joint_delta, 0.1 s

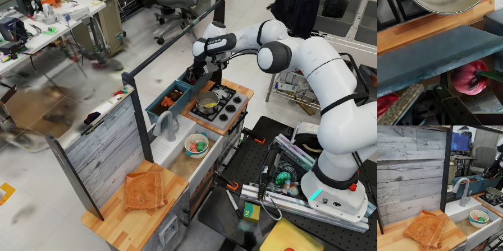R joints -32 71 13 -59 7 140 -20, 760 -287 267, 29 18 -94, 21 95 25, 53. Camera 88 700 1267, 38 -54 -75, -82 -57 0

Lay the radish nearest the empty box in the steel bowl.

R500500500500500500499496
